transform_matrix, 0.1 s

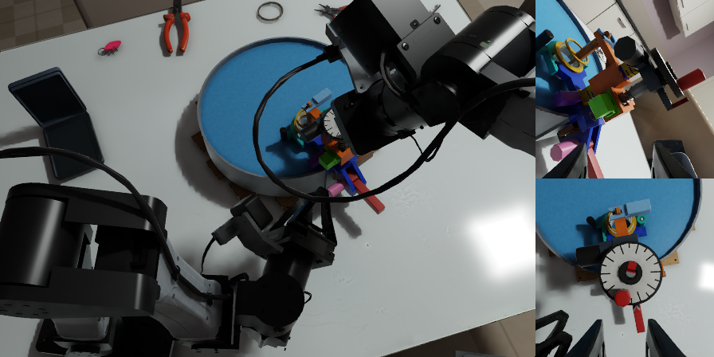R 256 -33 244, 41 26 -87, 56 -83 1, 27. L 192 19 138, 98 -21 -5, -8 -54 84, 39. Camera -88 -1 737, 46 12 -88, 13 -99 -7
right matrix: 0.721 0.558 0.411 0.256 0.491 -0.830 0.264 -0.033 0.489 0.011 -0.872 0.244; gripper: 0.027
left matrix: 0.200 -0.077 0.977 0.192 0.814 -0.541 -0.209 0.019 0.545 0.837 -0.046 0.138; gripper: 0.039

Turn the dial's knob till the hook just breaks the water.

right matrix: 0.721 0.557 0.412 0.256 0.491 -0.831 0.263 -0.033 0.489 0.013 -0.872 0.244; gripper: 0.028
left matrix: 0.185 -0.065 0.981 0.189 0.824 -0.534 -0.191 0.025 0.536 0.843 -0.045 0.139; gripper: 0.040
